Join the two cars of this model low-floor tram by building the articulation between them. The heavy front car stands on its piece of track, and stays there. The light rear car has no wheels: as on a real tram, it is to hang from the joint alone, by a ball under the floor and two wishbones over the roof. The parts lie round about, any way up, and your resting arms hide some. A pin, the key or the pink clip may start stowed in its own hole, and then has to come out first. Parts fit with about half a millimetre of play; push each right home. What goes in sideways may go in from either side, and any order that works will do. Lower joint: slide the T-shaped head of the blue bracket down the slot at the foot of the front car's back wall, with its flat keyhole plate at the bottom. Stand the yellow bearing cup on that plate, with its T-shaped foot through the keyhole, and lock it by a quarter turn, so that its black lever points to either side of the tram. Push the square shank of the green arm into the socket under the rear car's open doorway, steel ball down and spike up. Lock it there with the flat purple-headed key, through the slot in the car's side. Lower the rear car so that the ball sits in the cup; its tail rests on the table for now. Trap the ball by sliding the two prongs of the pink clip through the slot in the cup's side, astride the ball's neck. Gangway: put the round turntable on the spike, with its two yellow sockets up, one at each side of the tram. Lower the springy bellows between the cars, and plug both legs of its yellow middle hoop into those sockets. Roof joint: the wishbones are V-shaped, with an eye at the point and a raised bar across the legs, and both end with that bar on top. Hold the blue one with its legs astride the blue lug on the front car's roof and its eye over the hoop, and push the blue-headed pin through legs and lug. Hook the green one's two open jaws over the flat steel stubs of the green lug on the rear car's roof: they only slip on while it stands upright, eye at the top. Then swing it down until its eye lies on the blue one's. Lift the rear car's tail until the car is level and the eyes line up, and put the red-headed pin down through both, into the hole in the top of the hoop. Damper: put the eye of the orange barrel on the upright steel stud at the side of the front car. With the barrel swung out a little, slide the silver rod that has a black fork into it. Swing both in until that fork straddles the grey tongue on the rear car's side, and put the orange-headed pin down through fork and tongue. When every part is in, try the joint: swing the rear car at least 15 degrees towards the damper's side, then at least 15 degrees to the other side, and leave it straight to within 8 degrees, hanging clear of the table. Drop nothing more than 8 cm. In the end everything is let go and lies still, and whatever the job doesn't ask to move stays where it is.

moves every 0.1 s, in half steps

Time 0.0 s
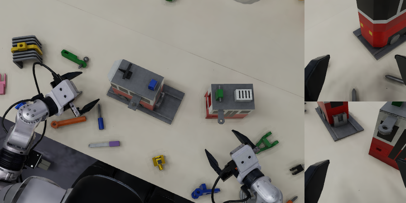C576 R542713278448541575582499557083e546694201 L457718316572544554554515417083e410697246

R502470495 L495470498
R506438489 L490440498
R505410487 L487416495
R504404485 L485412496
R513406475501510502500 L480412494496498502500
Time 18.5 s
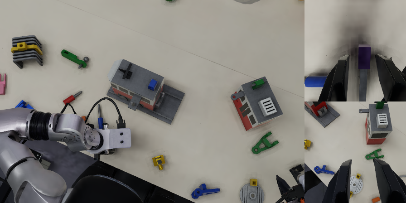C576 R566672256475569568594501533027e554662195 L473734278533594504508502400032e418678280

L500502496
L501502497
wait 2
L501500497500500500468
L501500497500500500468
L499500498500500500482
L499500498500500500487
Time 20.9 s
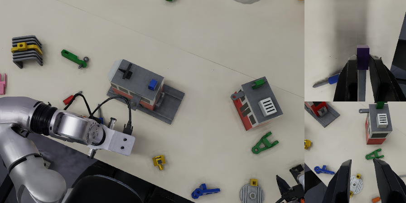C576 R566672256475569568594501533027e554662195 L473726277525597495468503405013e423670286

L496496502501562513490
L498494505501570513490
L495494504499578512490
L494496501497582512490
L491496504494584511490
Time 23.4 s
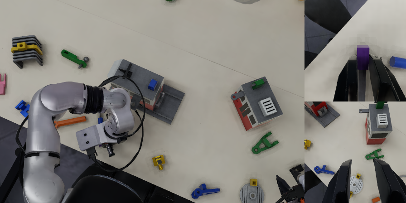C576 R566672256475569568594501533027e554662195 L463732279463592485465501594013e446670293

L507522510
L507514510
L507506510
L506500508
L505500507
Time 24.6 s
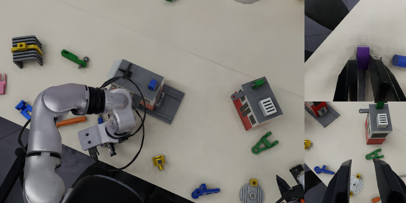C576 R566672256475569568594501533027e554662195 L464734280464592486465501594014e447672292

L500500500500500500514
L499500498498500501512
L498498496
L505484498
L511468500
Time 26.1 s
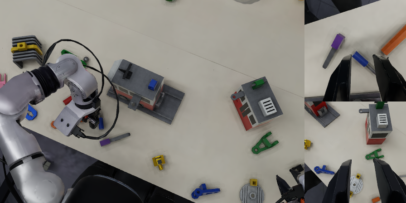C576 R566672256475569568594501533027e554662195 L456720289491594468421513561026e428660289

L415486566526452465500
L424482566530462469500
L436480559528474475500
L440478553528478479500
L440480548527482482500
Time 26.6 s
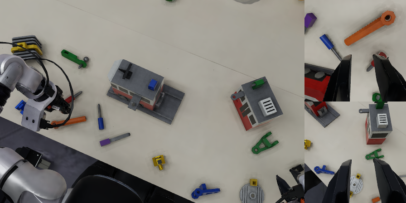C576 R566672256475569568594501533027e554662195 L439719298520597483410525537026e411661276

L436478548530482483500
L429478551532482484500
L421478550534482483500
L415478546536482482500
L403478543538482481500
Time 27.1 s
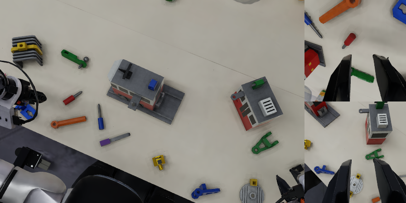C576 R566672256475569568594501533027e554662195 L424716306534594506409531528027e407651267

L390474538543484483500
L381472533548486485500
L375472518552494495500
L375476505554500503500
L399488483547512517500
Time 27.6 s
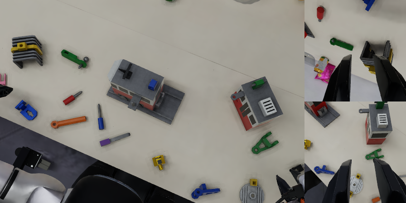C576 R566672256475569568594501533027e554662195 L403712312545580539412534533027e407648264

L420502467540522526500
L455520448524532535500
L479536437514538542500
L498544435501536541500
L504542439494534540500
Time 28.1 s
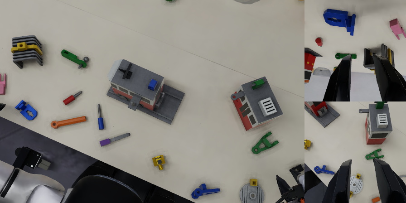C576 R566672256475569568594501533027e554662195 L397718303539581545419507558027e406649264

L504542459491524530500
L505542476492514521500
L497528488495506513500
L490516487493502510500
L484504488494500507500
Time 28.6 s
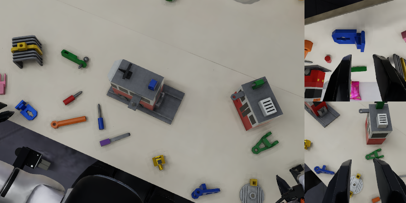C576 R566672256475569568594501533027e554662195 L400724301535585540425501566027e406650264

L482502488494500507500
L482502488496498506500
L480502489496498506500
L484502489496498506500
L488500492
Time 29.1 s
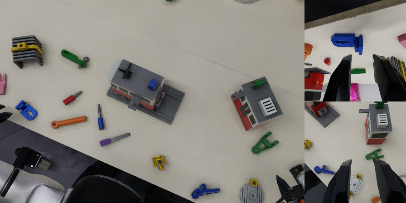C576 R566672256475569568594501533027e554662195 L398724300533586539424500565027e406650264

L493500494
L497498497
hold
hold
hold
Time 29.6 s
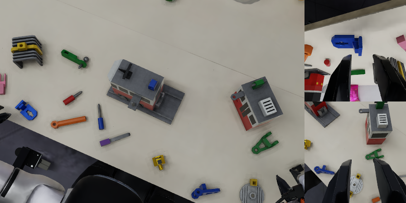C576 R566672256475569568594501533027e554662195 L398724300533587538424500565027e406650264

hold
L504508505
L508518508
L512524512
L515526513
L509516511
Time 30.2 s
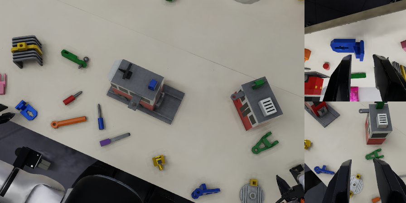C576 R566672256475569568594501533027e554662195 L399727300532587537424500565027e406651264

L509516511
L507516512
L509516511
L507516512
L509516511
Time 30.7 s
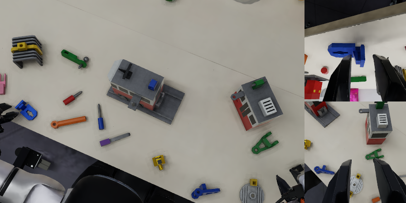C576 R566672256475569568594501533027e554662195 L400731302532587537424500565027e405654265

L509516511
L507510510
L506506508
L505502507
L505502507
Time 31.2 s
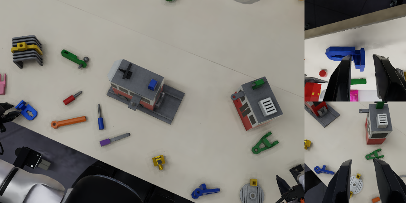C576 R566672256475569568594501533027e554662195 L401733303532587537424500565027e405655265

L505502507
L505500507
L504500505
hold
hold
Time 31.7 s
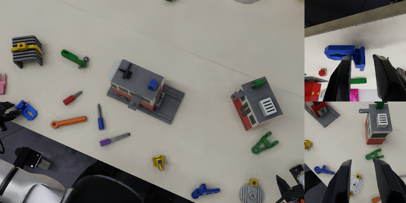C576 R566672256475569568594501533027e554662195 L401733303533587538424500565027e405656265

hold
hold
L500500500499500498473
L500500500499500498473
L500500500500500500486
L500500500502500499495
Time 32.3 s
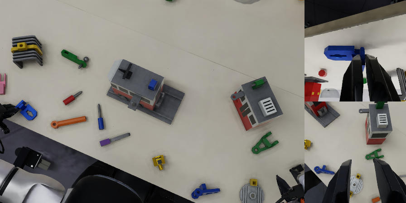C576 R566672256475569568594501533027e554662195 L401733303533587538424500565005e405656265

L500500500502500499495
L502500499499500498495
hold
hold
hold
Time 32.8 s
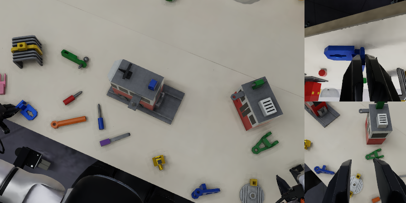C576 R566672256475569568594501533027e554662195 L401733303533587538424500565006e405656265

hold
R494502516507494510525 L500480500
R487506534513488520525 L500460500
R464504557520478531514 L509448516506500499495
R446502570522470536500 L516448532514500496495
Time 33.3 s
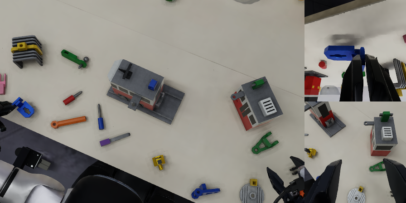C576 R562672263463559572591507542052e556663198 L401727305533586539424499565006e406651264

R419488575518462531500e508474534 L534442557522500490495
R403478573513458525500e506452539 L544430579529498487495
R399470558506460515500 L561416593531494480495
R406472546503466512500 L573408597529492476495
R412484532495470502500 L589404592524488470495
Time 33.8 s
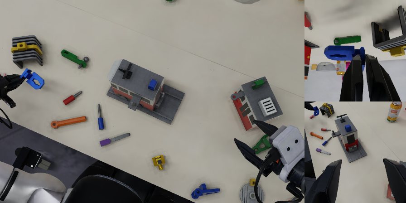C576 R542662277437545563573507568052e557656209 L413711322541572556421497562006e407647263

R412488528489470496500 L599402585519486468495
R414490523484472483500 L614406570508484464495
R415484520482474475500 L623408557503482462495
R412480514483476466500 L636414536494482461495
R414480514482478460500 L646420523488484462495
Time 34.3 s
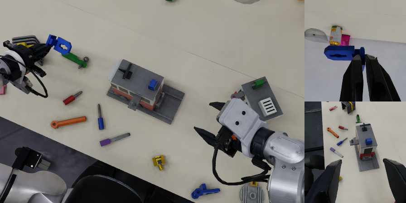C576 R523655282431556546557502582052e557652226 L433695335546559566414512549006e408645263

R428484514481482447500 L654428502479490463495
R440490518481488436500 L653430490477492467495
R475500522484498435500 L645430473476496471495
R501508526487504436500 L639434463478500475495
R533512531494512446500e452446501 L632434448479502477495e528556560
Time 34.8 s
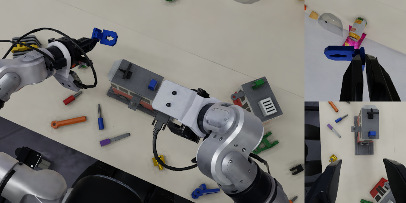C576 R510650285461586532543486589052e543633239 L467683333555560558416542535006e410655273

R545514533498512451500 L635436439476504476495e542556567
R540526531499512468500 L632432422477508477495
R523534527499508478500 L625424417481510478495
R510522518501504488500 L611442401483516481495
R504508509503502492500e492488492 L602454394486518482495
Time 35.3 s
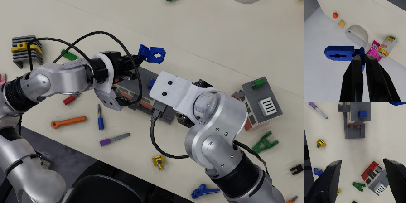C576 R515655289480593532544479587052e540629240 L494673316567561543426559532005e421663285

R501498506505500496500e490482487 L578460394493522484495
L562466396500524485495
L535478410510524487495
L521484419516524486495
R501496502 L510486448515516489495
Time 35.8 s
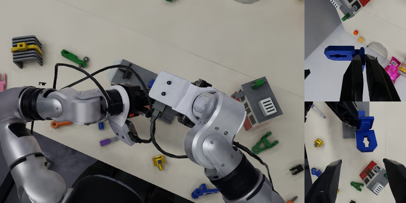C576 R515656290480593532544479587052e539628238 L504671297576558530435564541005e426665288

R500496500 L507478475513508490495
Re493490494 L506476493509502492495
L503478497508502492495
L503478497508502492495
L503478497508502492495
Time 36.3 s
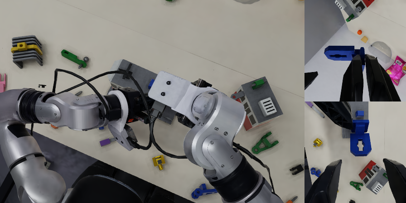C576 R515655290481592533544478587052e538627237 L504670295578554530438565545005e425665288

L504484498507502495495
L504490498
L502494499
hold
hold
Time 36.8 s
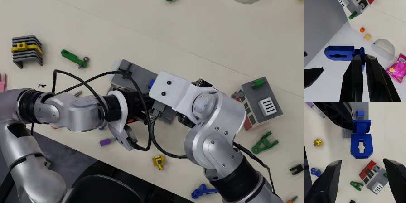C576 R515655290481592533544478587052e538627237 L504669295580552531440565546006e425665288

hold
hold
R498510505
R497520508
R495528509
R492530508
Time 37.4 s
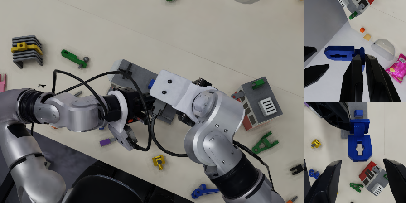C576 R516658291481592534545478587052e539628238 L504669294580552531440565547006e425665288

R493520505
R493518503
R491516504
R491518504
R491516504
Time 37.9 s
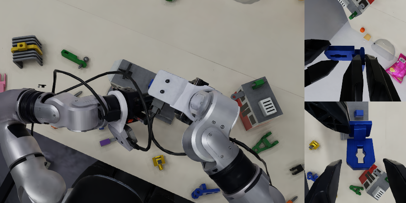C576 R515662292481592533545478587052e540629240 L504669294580552531440565547006e425665288

R493516503
R493516503
R493514503
R494508501
R493504499
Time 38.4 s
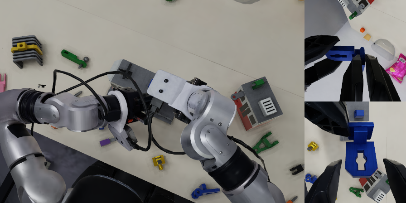C576 R514665293481592533545478587052e540631241 L504669294580552531440565547006e425665288

R495502498
R495500498
R495500498
R495500498
R497502497
hold
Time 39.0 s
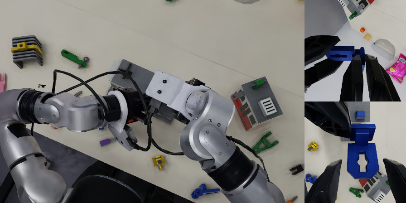C576 R514665293481592533544478587052e540631241 L504669294580552531440565547006e425665288

hold
hold
hold
R501500502500502500460
R501500502500502500460
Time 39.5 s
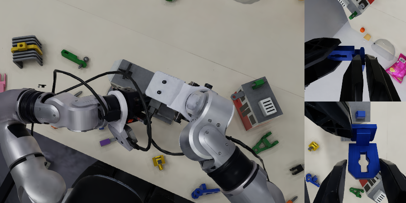C576 R514665293481592533544478587036e540631241 L504669294580552531440565547006e425665288

R501500502500502500462
R500500500500500500467
R500500500500500500467
R500500500500500500467
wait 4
L500500500500500500514
L500500500500500500514
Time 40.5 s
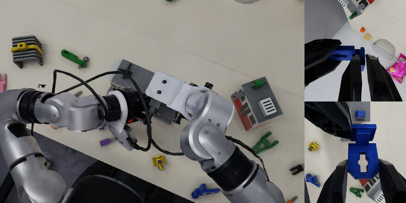C576 R514665293481592533544478587034e540631241 L504669294580552531440565547012e425665288

L501500502500500500511
hold
L488494497
L475486489
L467480484
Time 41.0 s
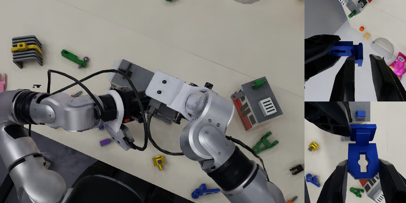C576 R514665293481592533544478587034e540631241 L502667294579552532439565546018e423664286

L466476482
L467480484497500499500
L470482487495498498500
L473482492483490490500
L472482501472482486500
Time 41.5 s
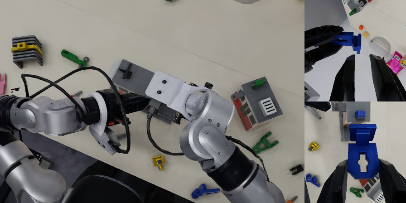C576 R514665293481592533544478587034e541632241 L495663292580551532440569540018e416662281

R495516504501504508490 L465482509458470479500
R492534508502508514490 L457478512451464473500
R497570512502508530490 L446476517444460472500
R501590517506504539490 L441472519443460470500
R507610521508496549490 L432476524440460472500
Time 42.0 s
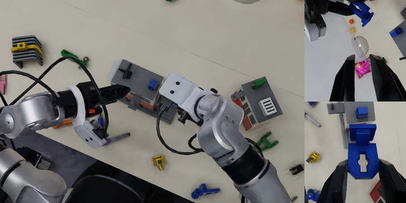C576 R516678295470589533553487584034e547641243 L486661295579551534447585497018e410664275

R498610525514486553490 L424478527438458473500
R493606529518484551490 L414488529436458478500
R491596534523482547490 L408496530435458481500
R493582538525484542490 L402504530432458484500
R491578530522484536490 L398510527431460487500e476494465
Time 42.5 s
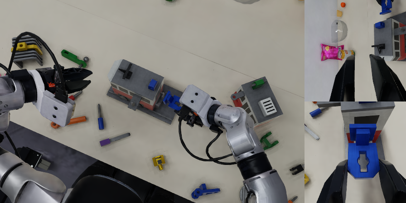C576 R515708300434566535548502588034e554667239 L466659302576555533474573437018e407670271

R493560525519488529490 L396518526432460489500e474486461
R494546520517490523490e475568513 L397518524437462491500
R496532517514494516490 L405516522444462492500
R496520515512494512490 L410520520447462495500
R493514514509496505490 L421522519450458491500
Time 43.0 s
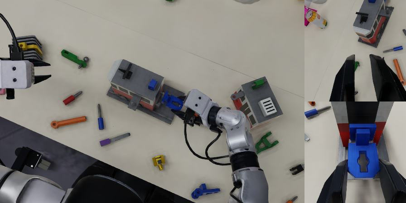C576 R514720304423552536544503590034e549680242 L443666308569567527504534406018e402664262

R487518510505498502490 L426522521452454490500
R482522508 L448524525458452488500
R481524506 L466526528463452486500
R486514504 L490526526471456484500
R494504501 L500530524472460486500
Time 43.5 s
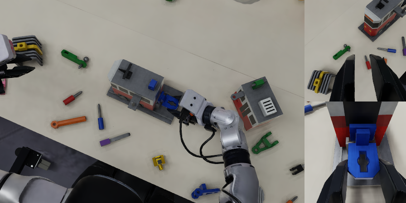C576 R512725305423552537544502590034e545684244 L434672315566568532541504409018e401660259

R496498500 L506520513483476492500
R493496499 L506510504492490497500e501486497
R492496497 L504504498e500488496
R492496497 L507498497
R493496499 L511488500504506500500
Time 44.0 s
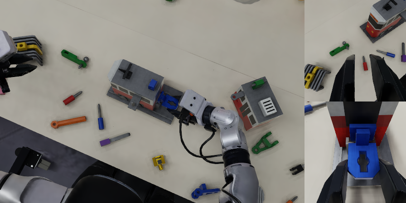C576 R511725305422552536543502590034e545684244 L433674316565568535549498413018e401659259

R496496500 L508494499
L504498498
hold
hold
hold
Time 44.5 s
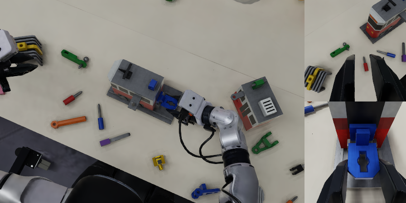C576 R511725305422551536543501590034e545684244 L434674316565568534548499412018e401658259

R501502502
R500504500
R501506502
R498506501
R500510500
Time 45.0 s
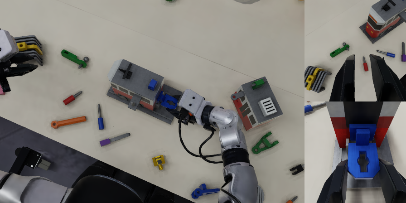C576 R511725306422551536543501590034e545684245 L434674316565568534547499412018e401658259

R500512500
R500514500
R499516498
R501516497
R501518497
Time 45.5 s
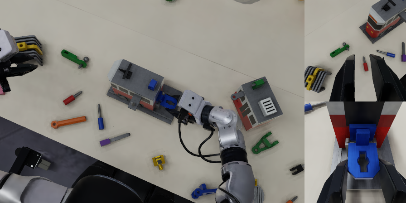C576 R510726306421550536542500591034e543685246 L434674316565568534547499412018e401658259

R501518497
R503516497
R500516496
R500516496
R501516497
